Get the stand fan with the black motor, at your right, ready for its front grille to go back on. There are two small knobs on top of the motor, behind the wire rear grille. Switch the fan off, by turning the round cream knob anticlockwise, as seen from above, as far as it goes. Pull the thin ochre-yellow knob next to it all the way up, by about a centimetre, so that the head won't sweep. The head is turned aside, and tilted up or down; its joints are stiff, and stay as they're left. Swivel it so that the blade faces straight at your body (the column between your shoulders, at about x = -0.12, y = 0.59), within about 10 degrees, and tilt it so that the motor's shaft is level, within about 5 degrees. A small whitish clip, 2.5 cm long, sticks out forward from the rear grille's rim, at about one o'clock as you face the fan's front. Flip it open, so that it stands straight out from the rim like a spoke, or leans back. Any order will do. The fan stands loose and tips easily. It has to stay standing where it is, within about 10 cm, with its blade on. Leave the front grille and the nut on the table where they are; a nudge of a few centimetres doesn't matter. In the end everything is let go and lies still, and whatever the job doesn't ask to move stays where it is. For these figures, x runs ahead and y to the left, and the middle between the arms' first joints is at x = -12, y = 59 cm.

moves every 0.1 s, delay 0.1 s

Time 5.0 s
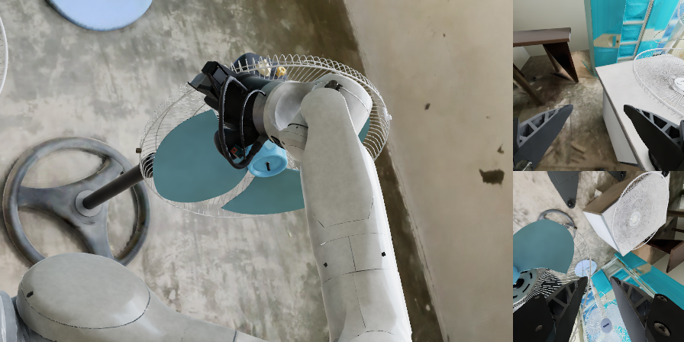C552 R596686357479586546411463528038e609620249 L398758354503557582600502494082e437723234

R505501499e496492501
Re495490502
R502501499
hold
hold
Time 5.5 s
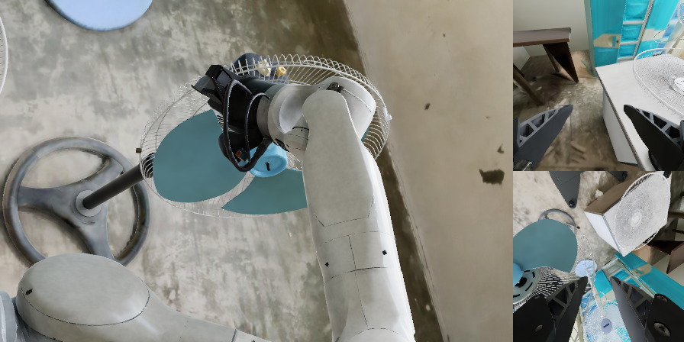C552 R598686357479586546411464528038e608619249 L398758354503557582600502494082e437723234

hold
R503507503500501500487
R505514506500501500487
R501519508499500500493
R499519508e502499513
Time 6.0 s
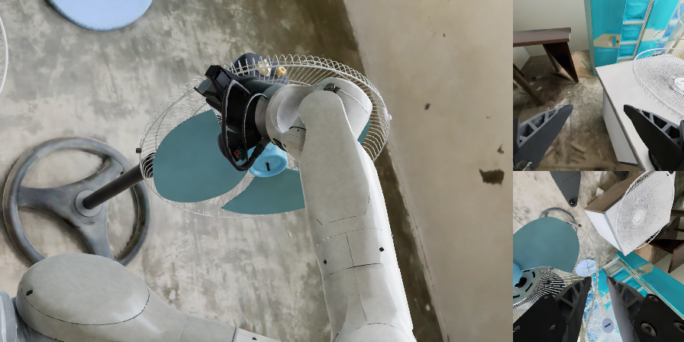C552 R599689359480586546411464528026e609620251 L398758354503557582600502494082e437723234

R497518508e501497513
R497518507
R496514506
R498510504
R500505502500501500475
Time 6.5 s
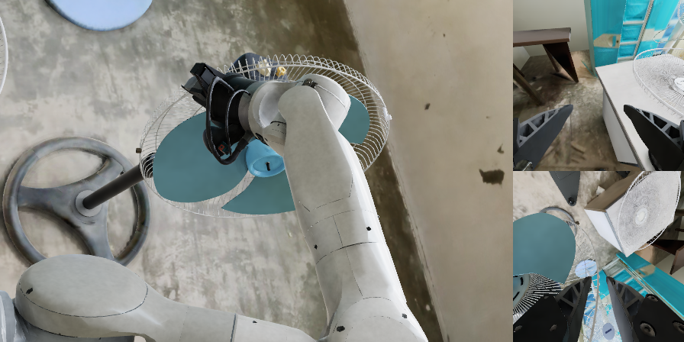C552 R597697363480586546411464528026e610621256 L398758354503557582600502494082e437723234

R500503500500501500475
R499501499500500501488
R499502499500500501491
R500502499499500500491
R500502499499500500491
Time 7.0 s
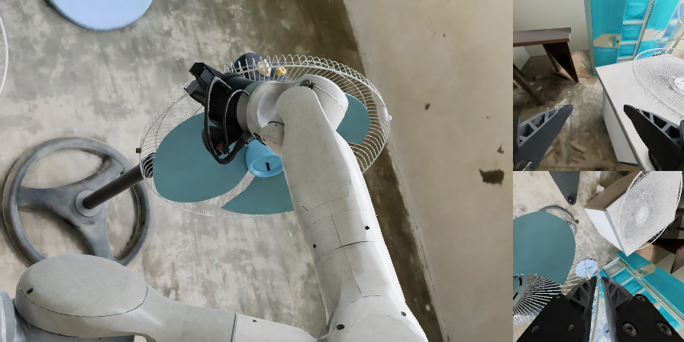C552 R598697363480586547411464529010e611621256 L398758354503557582600502494082e437723234

R499504496502500500491
R499506493505500500491
R499507489507500500491
R499509485507500500491e493494481
R499510483506500500491e492494481
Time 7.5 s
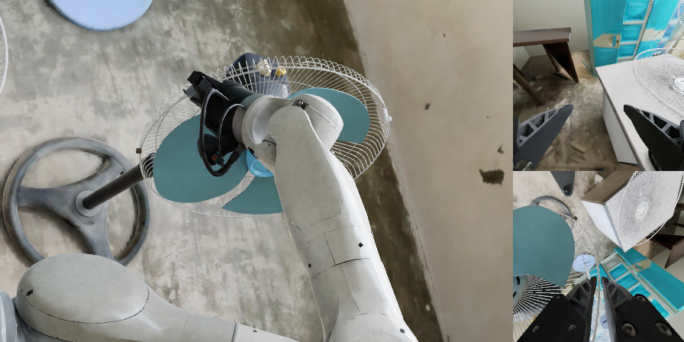C552 R598698362480581555411461525010e609621251 L398758354503557582600502494082e437723234

R498512482505500500492
R497513481505500500493
R497514480505499500493
R497516480505499500494
R497516481504500500495
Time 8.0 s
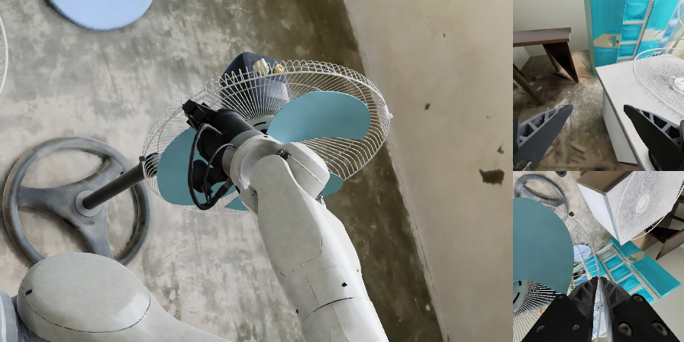C552 R598699357481571568411459518006e606619242 L398758354503557582600502494082e437723234

R497514485
R496514486500500501496
R496514486501500500496
R496515486501500500496
R496514488
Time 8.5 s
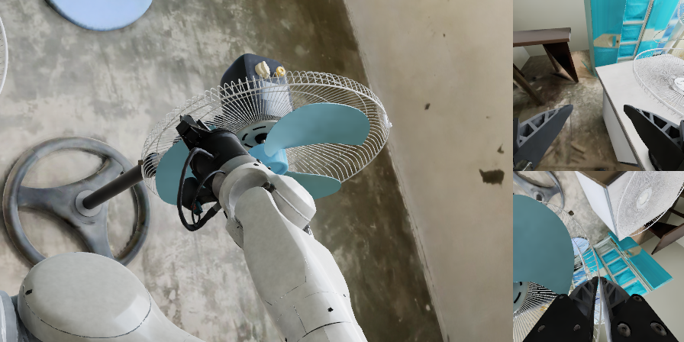C552 R598701353482564575410458515005e604620237 L398758354503557582600502494082e437723234

R496514488499499501496
R496515487500499501496
R496516486500500501496
R496514488
R496513491496499501496
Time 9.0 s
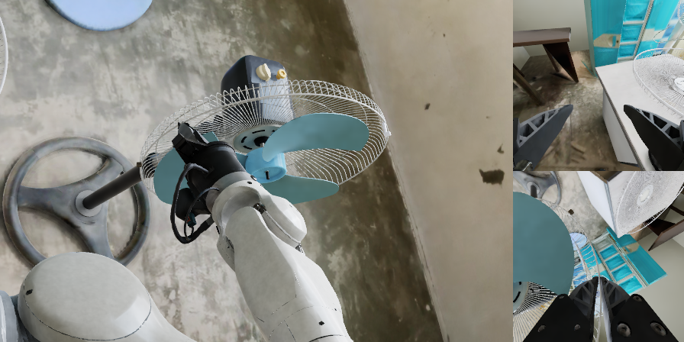C552 R598703350482559579410457512005e603620235 L398758354503557582600502494082e437723234

R496511493496499501496
R496511493496499501496
R496511493496500501496
R496511493496500501496
R496511493496499501496
R496511493495499501496
R496511493495499501496
R496511493496499500496
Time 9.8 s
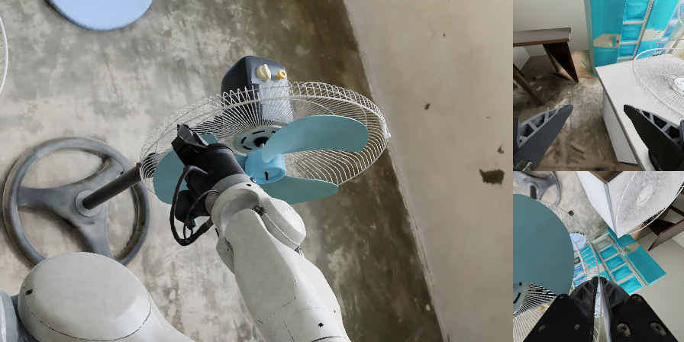C552 R598703350482559579411457512005e603621235 L398758354503557582600502494082e437723234

R496511493496500500496
R496511493496500501496
R496511493496499501496
R497511493496499501496
R497511493496499501496
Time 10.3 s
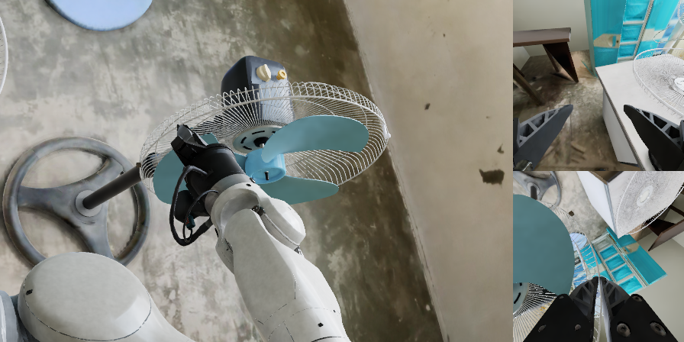C552 R598703350482559579410457512005e603621235 L398758354503557582600502494082e437723234

R496511493496500501496
R497511493496500500496
R497511493496500500496
R496511493496499501496
R496511493496499501496
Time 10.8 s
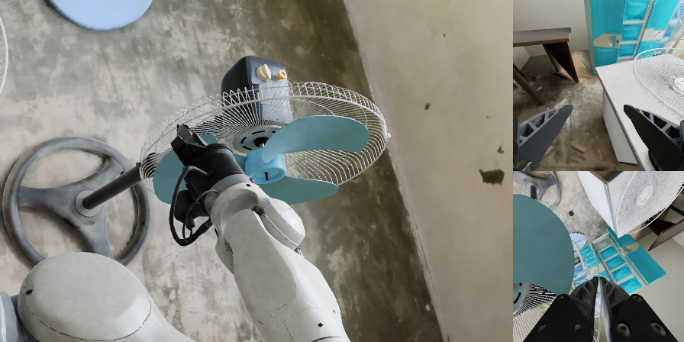C552 R598703350482559579410457512005e604621235 L398758354503557582600502494082e437723234

R496507501498503500496
R496503509500507500496
R491503517499513500496
R489504522498517500496
R489504524498518500496
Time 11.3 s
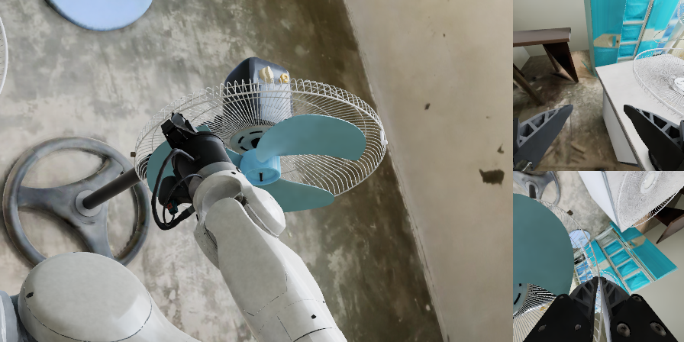C552 R595703356493558581413456524005e606624238 L398758354503557582600502494082e437723234

R491504525499517500496
R493504526499517500496
R495504527498518500496
R497504527498518500496
R499504528499518501496
